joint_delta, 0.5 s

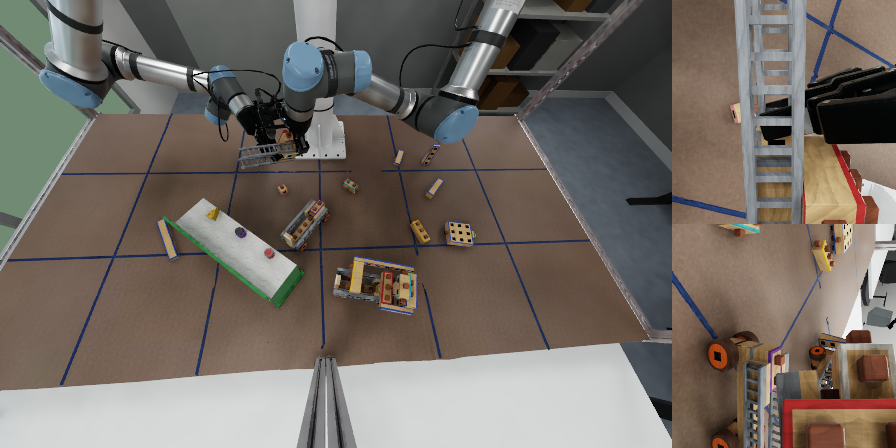R joints 1 -90 120 -27 45 -70, 329 -154 238, 72 53 -46, 25 42 87, 24. L joints -31 -152 -98 -65 -133 -1, 308 -80 292, -34 -18 -92, -87 -32 38, 63. Camera 857 1 809, -41 7 -91, 6 100 5

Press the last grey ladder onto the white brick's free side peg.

R503504507492503500477 L500500500500500500460
